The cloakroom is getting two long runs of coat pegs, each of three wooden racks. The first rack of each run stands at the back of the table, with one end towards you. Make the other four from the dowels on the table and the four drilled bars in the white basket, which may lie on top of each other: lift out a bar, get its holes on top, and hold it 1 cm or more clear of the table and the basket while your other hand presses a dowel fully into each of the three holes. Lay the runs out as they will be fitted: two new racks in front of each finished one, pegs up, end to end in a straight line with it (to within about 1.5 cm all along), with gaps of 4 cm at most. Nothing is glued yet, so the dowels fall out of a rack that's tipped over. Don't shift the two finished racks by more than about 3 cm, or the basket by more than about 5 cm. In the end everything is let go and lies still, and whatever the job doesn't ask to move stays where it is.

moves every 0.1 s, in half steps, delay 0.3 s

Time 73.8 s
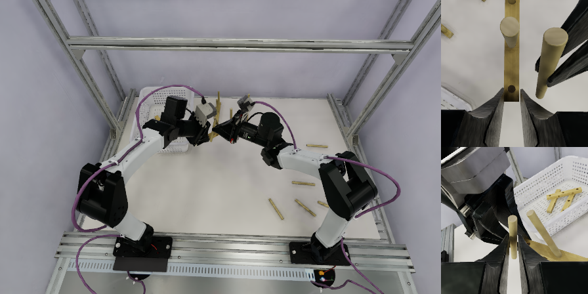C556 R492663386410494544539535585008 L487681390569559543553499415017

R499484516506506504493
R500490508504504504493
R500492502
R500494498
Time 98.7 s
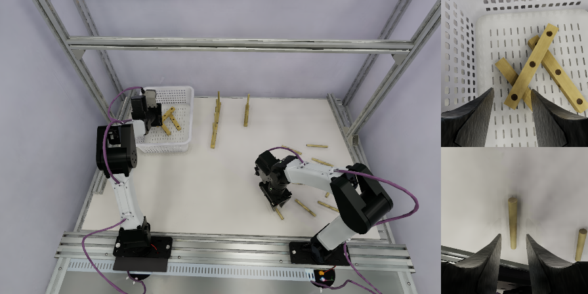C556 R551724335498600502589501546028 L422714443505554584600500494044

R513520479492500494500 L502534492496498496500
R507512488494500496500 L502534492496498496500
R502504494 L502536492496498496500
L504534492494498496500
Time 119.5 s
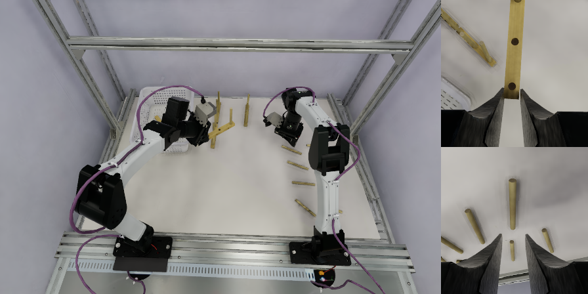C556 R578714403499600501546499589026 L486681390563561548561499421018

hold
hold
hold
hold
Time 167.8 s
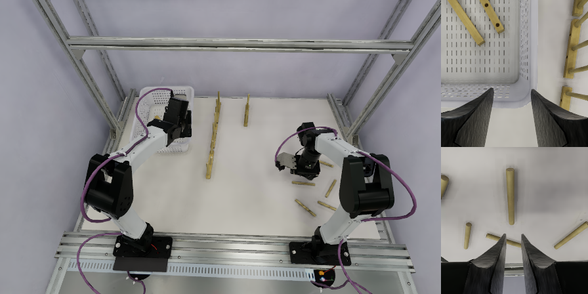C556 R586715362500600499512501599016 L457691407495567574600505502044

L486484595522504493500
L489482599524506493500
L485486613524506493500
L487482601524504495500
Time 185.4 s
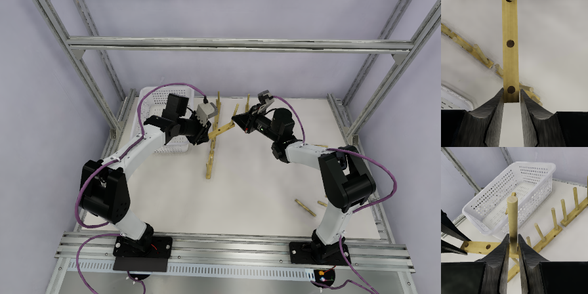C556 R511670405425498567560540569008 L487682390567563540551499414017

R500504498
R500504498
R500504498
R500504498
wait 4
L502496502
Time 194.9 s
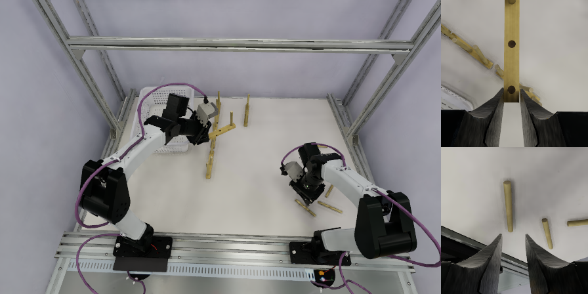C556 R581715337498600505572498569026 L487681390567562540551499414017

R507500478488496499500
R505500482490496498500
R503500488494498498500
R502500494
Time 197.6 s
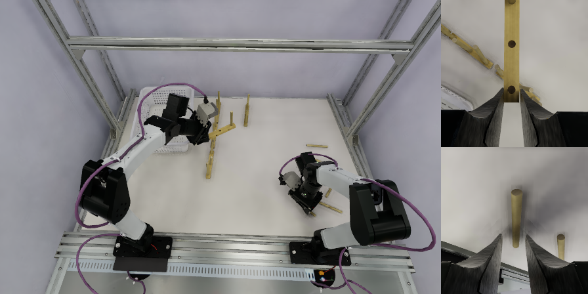C556 R582727332500600497571502571026 L487681390567562540551500414017

R500502506
R500502504
hold
hold
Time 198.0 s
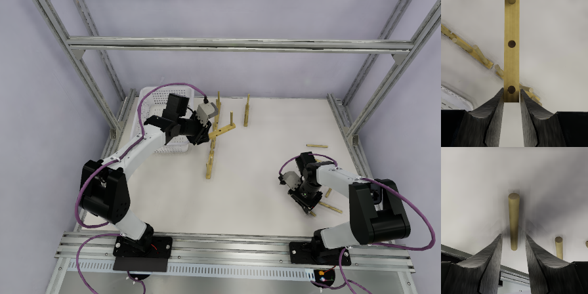C556 R582727333500600498571501571026 L487681390567562540551500414017

hold
hold
hold
R500500498500500500474
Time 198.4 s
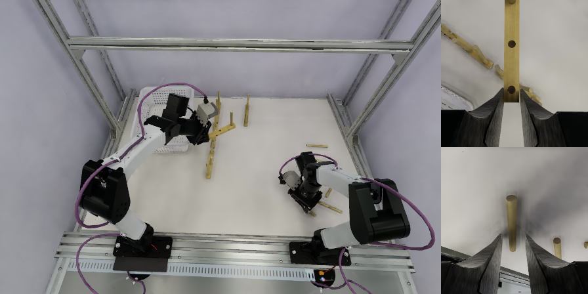C556 R582727334500600499571501571026 L487681390567562540551500414017

R500500500500500500474
R500500500500500500484
R500500500500500500493
R500500500500500500493
R500500500500500500493
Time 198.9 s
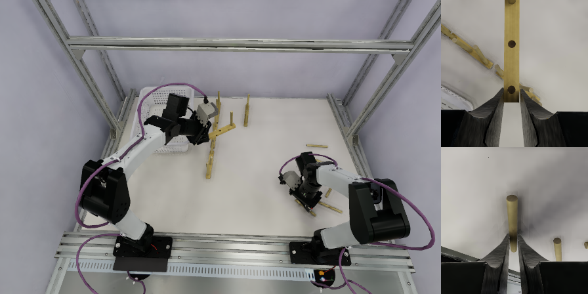C556 R582727334500600499571501571008 L487681390567562540551500414017

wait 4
R500484500
R500470500
R496434504502502504493
R490400510506502508493
R475380527517502521493
R461380530522504535493
R451396520520502545493
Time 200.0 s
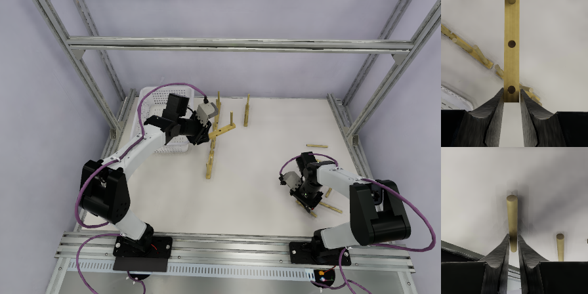C556 R582722333500600498571501571008 L487681390567562540551500414017

R445406517520502551493
R437410521522500553493
R433406527527500555493
R431402533529500557493
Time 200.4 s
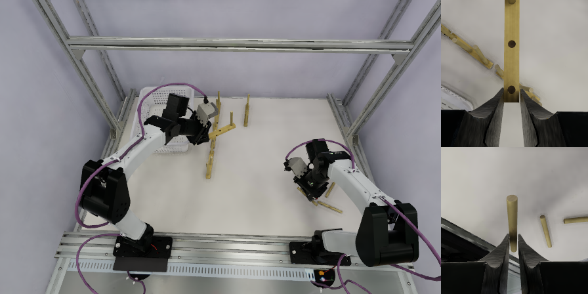C556 R579709338488599510573502569008 L487681390567562540551500414017

R430400535531500559493
R430398535533500559493
R428396537533498559493
R424392540535500560493
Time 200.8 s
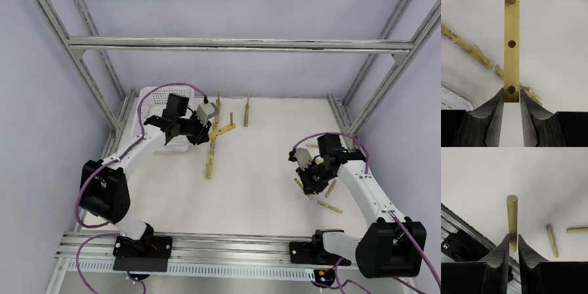C556 R573699341467592520573512567008 L487681390567562540551500414017

R422388548537502560493
R414388554539504562493
R409386562539504562493
R403394567537502558493
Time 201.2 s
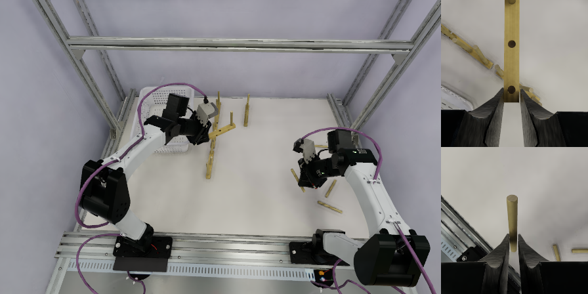C556 R564688345445578532570521568008 L487681390567562540551500414017

R399406565535500554493
R402420557528498551493
R404428556526500547493
R407424560528502545493
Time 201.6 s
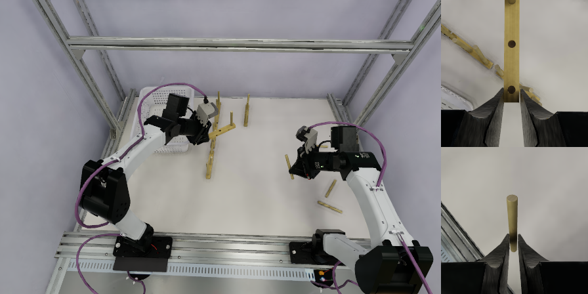C556 R556678353433561543568526569008 L487681390567562540551500414017

R403424563528502543493
R426434551524502535493
R431438557522504533493
R431436559524506533493
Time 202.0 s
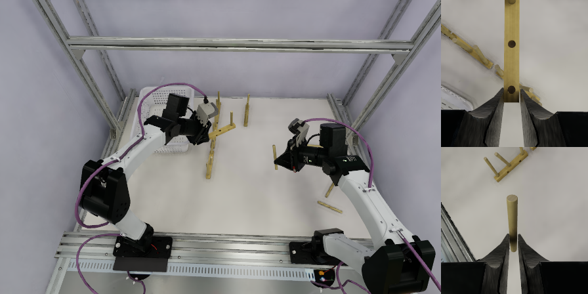C556 R541673360423542548562532572008 L487681390567562540551500414017

R417436564526506535493
R434442549523504529493
R434436551524506533493
R434428553526506535493
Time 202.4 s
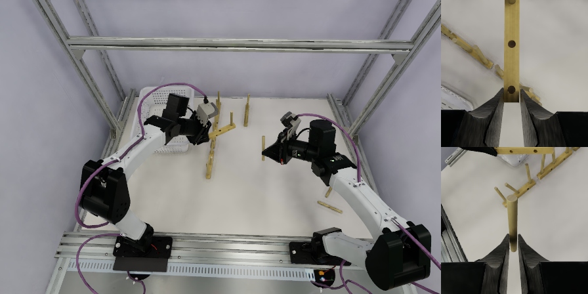C556 R531670367419530551559535573008 L487681390567562540551500414017

R419428558528506539493
R434438543523504531493
R438434549526504533493
R440426555530504535493
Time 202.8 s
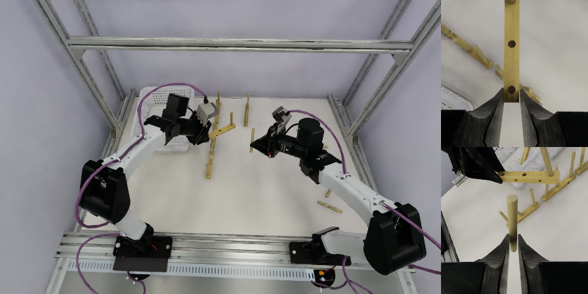C556 R524668373418521554557536573008 L487681390567562540551500414017

R438428555530502535493
R433430561530500537493
R435416565534498538493
R448402554536500536493
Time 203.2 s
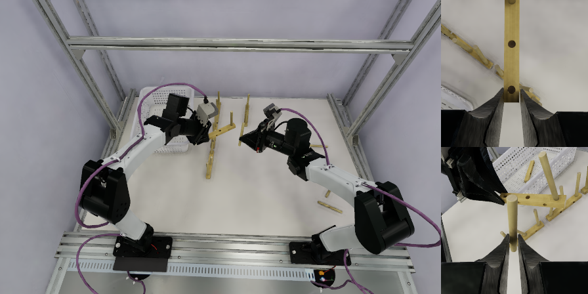C556 R514670381418510556555539574008 L487681390567562540551500414017

R454408548534500532493
R458414538531500529493
R458420538529498527493
R465428526525498523493
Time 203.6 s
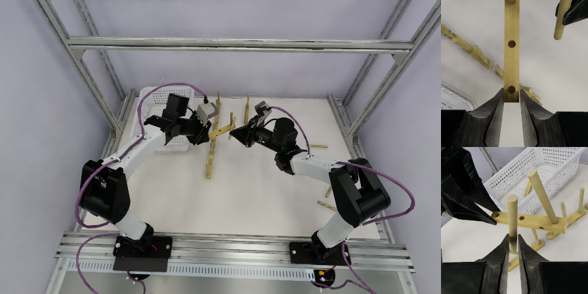C556 R507671390418501557552539576008 L487681390567562540551500414017

R475442515517502517493
R480446509515504511493
R480450509512504509493
R480454509510504508493
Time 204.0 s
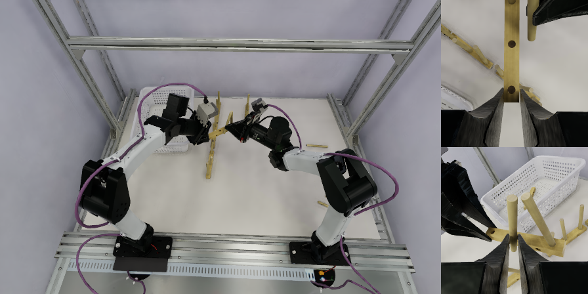C556 R504670394418494557551538577008 L487681390567562540551500414017

R482462509508506506493
R482468509506506504493
R482474509506506502493
R482474509506504502493
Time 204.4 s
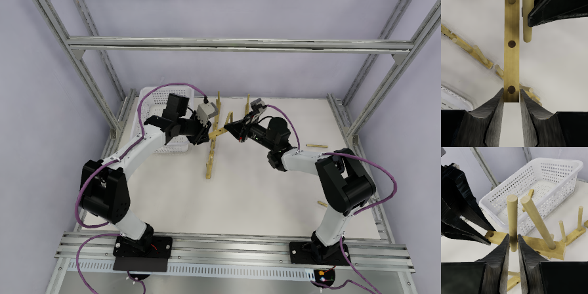C556 R503670395419494559552538576008 L487681390567562540551500414017

R484468509510504504493
R484462507510502504493
R484458507512500505493
R484454505512498505493
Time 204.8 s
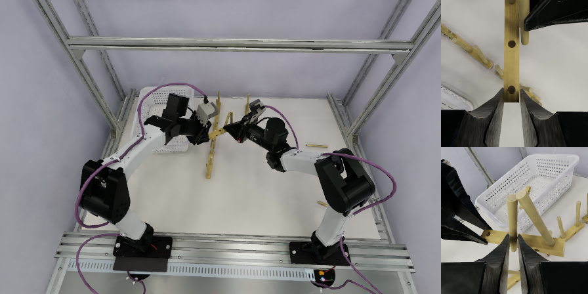C556 R503673396421498562556539573008 L487681390567562540551500414017

R484452505514498507493
R486456503512498505493
R490466502510500506493
R496476502508500504493
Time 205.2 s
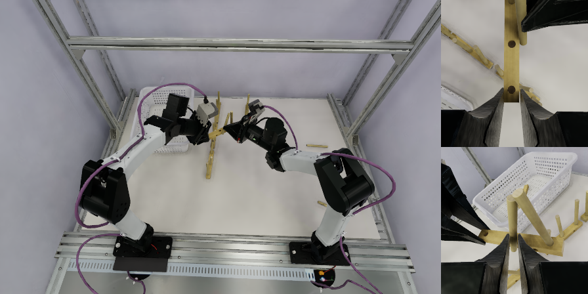C556 R502672396421497562556539573008 L487681390567562540551500414017

R500488500506500504493
R502496500
hold
R502506500
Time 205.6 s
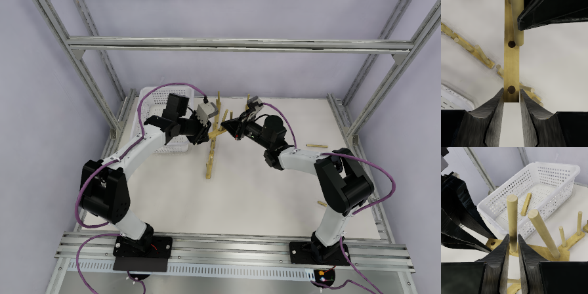C556 R500667396421493561555537575008 L487681390567562540552500414017

R502508498
R502510498
R502510498
R502510498
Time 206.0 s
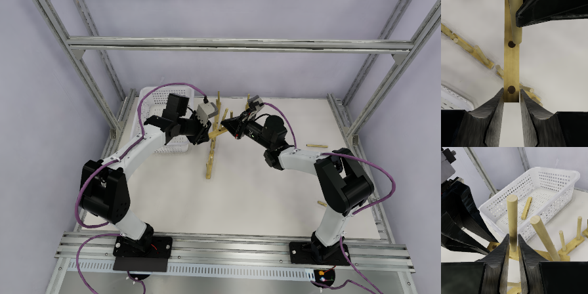C556 R500666397421491561555536576008 L487681390567562540551500414017

R502510498
R502510500
R502510500
R500518500490504498493
R500524502486508497493
R500524502486508497493
R496528500486508497493
R494528498486508495493
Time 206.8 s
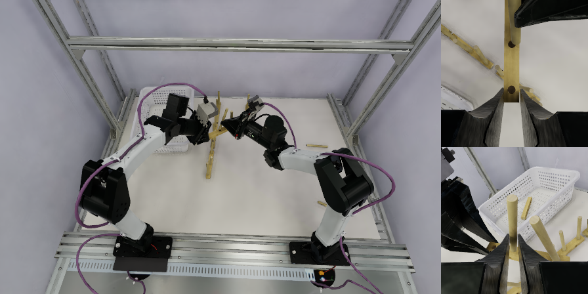C556 R500666397422491561555536575008 L487681390567562540551500414017

R494524496488508497493
R494526496488508495493
R496526498490508494493
R496526498490508494493
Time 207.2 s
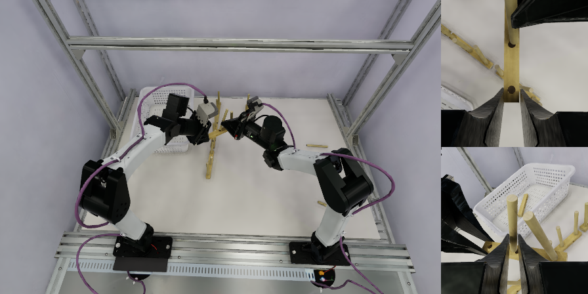C556 R500669397424495565558538572008 L487681390567562540551500414017

R498526498490508492493
R498524496492506494493
R498520496494504494493
R498518496494502494493
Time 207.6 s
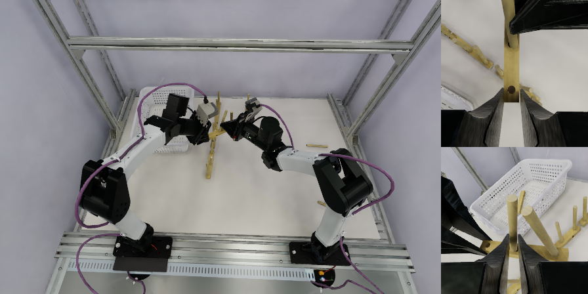C556 R500671397426498567561539569008 L487681390567562540551500414017

R498516496494502496493
R498516494494500496493
R498516494494500496493
R498516494496500496493
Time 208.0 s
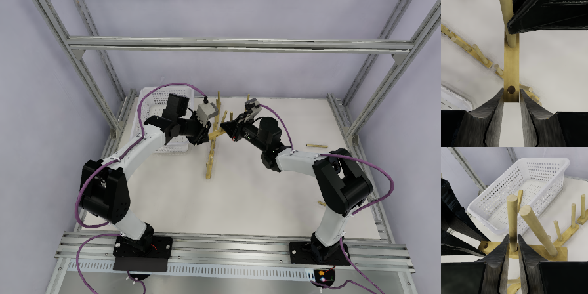C556 R500671398427499568562539568008 L487682389567563539551499414017

R498514494496500496493
R498510494
R498508496 L500498504
R500508496 L500498504
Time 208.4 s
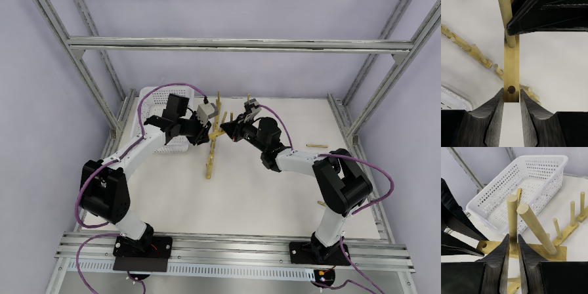C556 R500672398427500569563539567008 L487682389567563539551499414017

R500506496 L500498504
R500506496 L500498504
R502506498 L500498504
R500506498 L500498504
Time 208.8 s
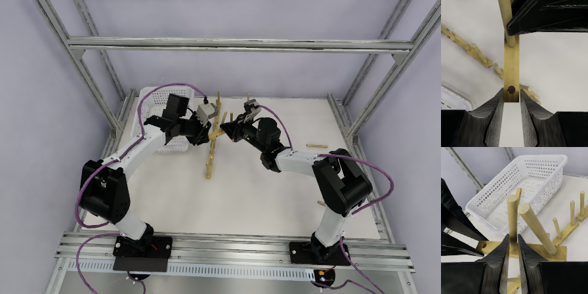C556 R500673397428501569564539566008 L487682389567563539551498414017

R502506498 L500498504
R502506498 L500498504
R500506498 L500498504
R502506498 L502498504
R502504498 L502498504
R500504498 L502498504
R500504498 L500498504
L500496506
L500498504
L502496504
L502496504
R502502500500500498493 L502496504
R502500500502500496493 L500496506
R502502502504500496493 L500496504
R502502502506500494493 L500496504
R502504504508500494493 L500498504
R502504504510500492493 L500498504
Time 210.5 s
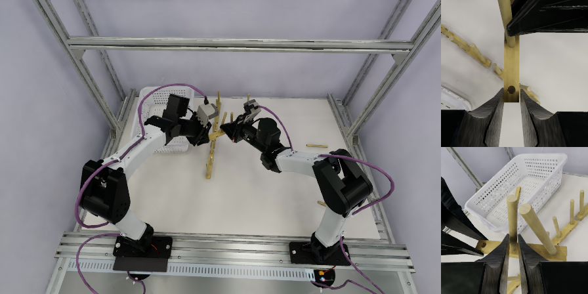C556 R500673397428501569564538567008 L487682389567563539551499414017

R500504502515496485493 L500498504
R496506498523492479493
R492506492529488475493
R490504490533486472493
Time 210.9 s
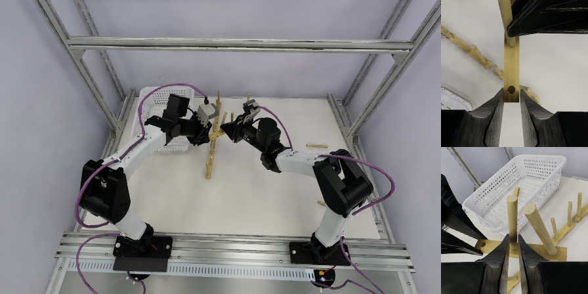C556 R500673397427501569565533568008 L487682389568563539551499414017

R489504488533484472493
R487504487533482472493
R489506488525486479493
R492506492515490487493
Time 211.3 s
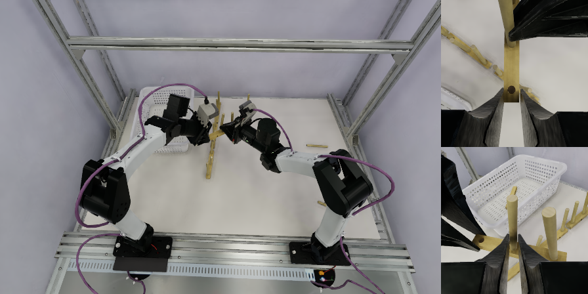C556 R499673396424500564564516575008 L487682389568563539551499414017

R494506494506492494493
R496506496
R496506496
R496506496
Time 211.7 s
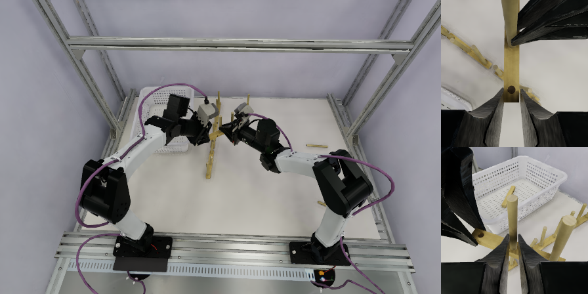C556 R498673395421500561561502579008 L487682389568563539551499414017

R496504496
R496504498
R496504498
R496504498
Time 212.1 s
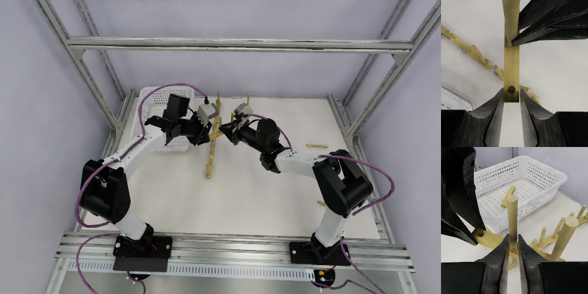C556 R498673395420500560560501580008 L487682389568563539551499414017

R496504498
R496504498
R496504498
R496504500
R498502500
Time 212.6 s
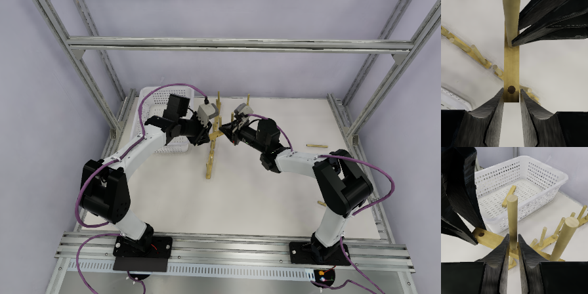C556 R498673395420500560560501580008 L487682389568563539550499414017

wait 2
L498496502
hold
R498502500500500500519
R498502500500500500519
R498502500500500500517
R502480506508504504500 L500504492
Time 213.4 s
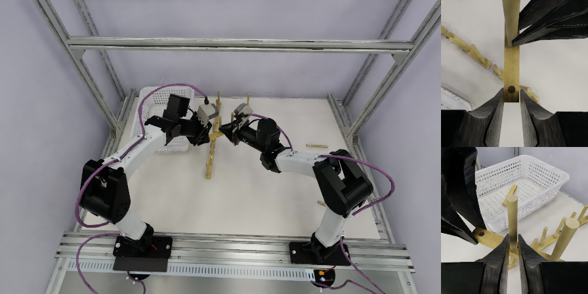C556 R498673395419501559559501581009 L487682389568563539551499414017

R502480508508506504500 L502502492
R502480508508506504500 L502504492
R502480508508506504500 L500504492
R504480508508506504500 L502504492
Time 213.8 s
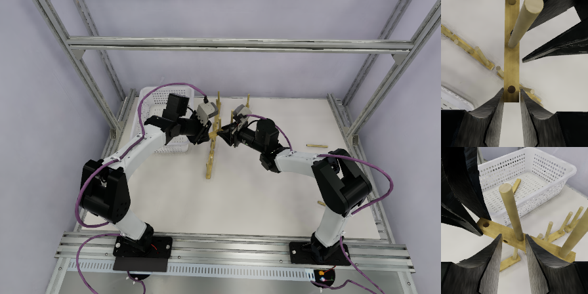C556 R497676394418504557557504582026 L487681390568562540551500414017

R504480508506506504500 L502502492
R512480501506504504500 L502502492
R520482493506504504500 L502504492
R543480474506502504500 L500504492
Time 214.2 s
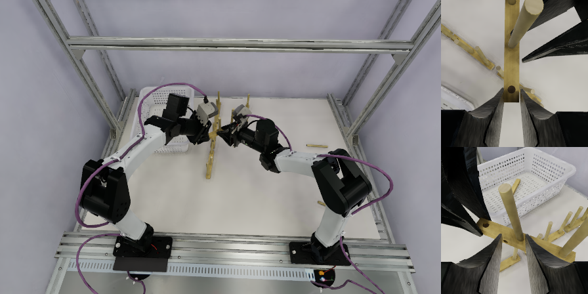C556 R497676394418504558558503581026 L487681390567562540551500414017

R566478459506502502500 L502504492
R564476461 L502504492
R577478478502500494500 L502504494
R582476492501496488500 L500506492
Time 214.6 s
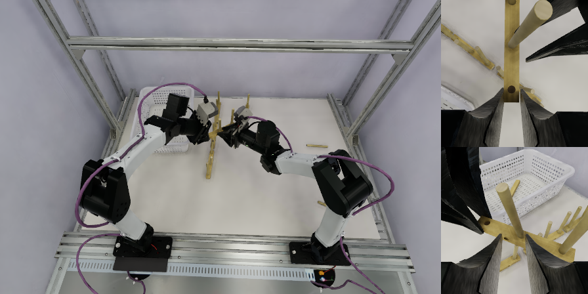C556 R500677390419503558558503581026 L487681390567562540551500414017

R590488494499492480500 L498506494
R594502498497488470500 L498506494
R588516500494482462500 L498506494
R570518501494482466500 L500506492
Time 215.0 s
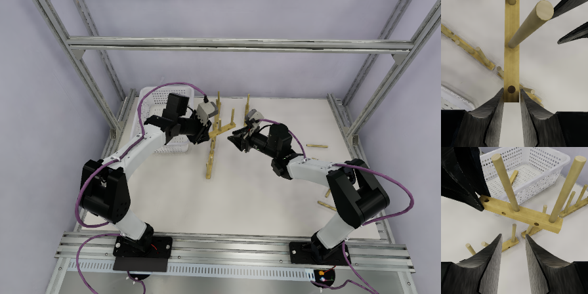C556 R511676389420509559559504580026 L487681391567562541551500414017

R568508509496480464500 L500506492
R571506511498478462500 L500506494
R564500509500480466500 L498506494
R573510513496480464500 L498506494
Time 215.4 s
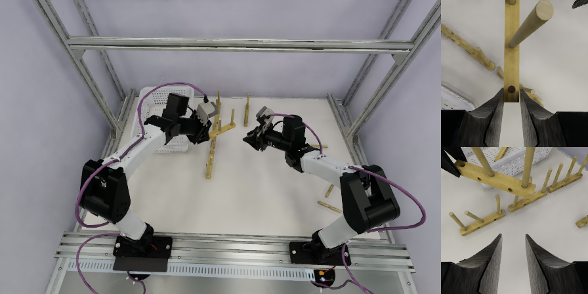C556 R523681390420524555557502582026 L487681391567562541551500414017

R576530508490480460500 L500506494
R568530507490480466500 L500504496
R576530506490480464500 L500504496
R580530502490478462500 L500504498
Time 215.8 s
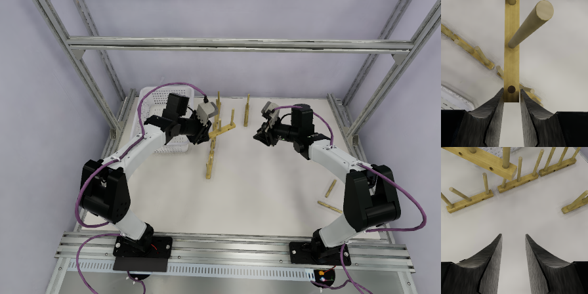C556 R532682393422538549552496585026 L487681390567562540551500414017

R568520503493480468500
R574520507490480466500
R582526504488480463500
R574520507490482466500
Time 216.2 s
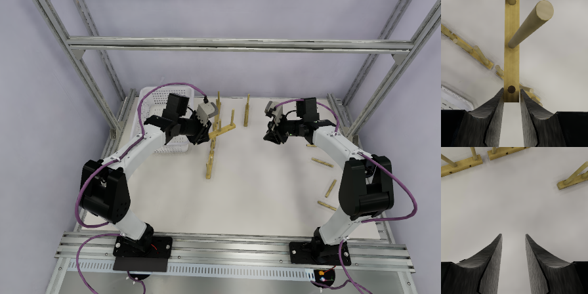C556 R544688396428557540545493589026 L487681390567562540551500414017

R584524508490484462500
R588528502488484461500
R580522504490484464500
R586524508490484462500
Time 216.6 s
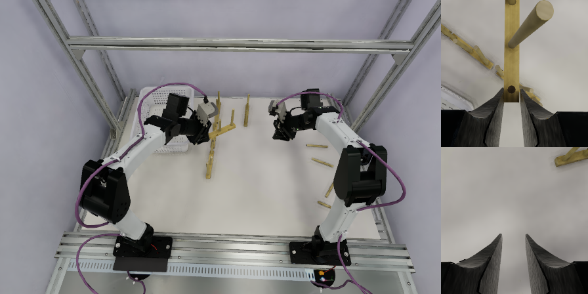C556 R554692398436570532537493592026 L487681390567562540551500414017

R592528506488484461500
R582522506488484464500
R588524508488484464500
R594528504486484463500
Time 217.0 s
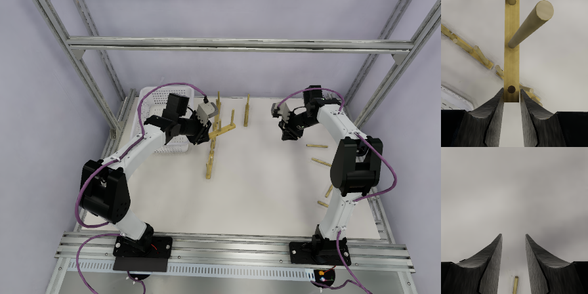C556 R564697401447581524530492595026 L487681390567562540551500414017

R584522504488486466500
R590524504486486463500
R594526504484484461500
R586520506486486465500
